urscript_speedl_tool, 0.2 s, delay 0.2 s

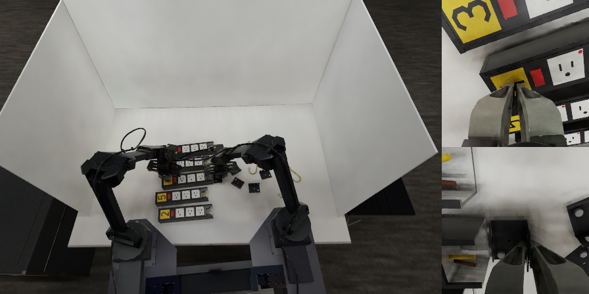R -22 1050 433, 1 100 -2, 99 0 11, 1. L -266 1014 406, -4 99 -16, 97 0 -24, 0. Camera 1071, -2 87 49, 100 2 0

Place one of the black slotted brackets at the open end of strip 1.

speedl(in_tool([0.001, -0.024, -0.003, -0.03, -0.01, 0.01]), a=5) # right
rq_move(193) # right
speedl(in_tool([0.000, 0.000, 0.000, 0.00, 0.00, 0.00]), a=5) # left
rq_move(255) # left
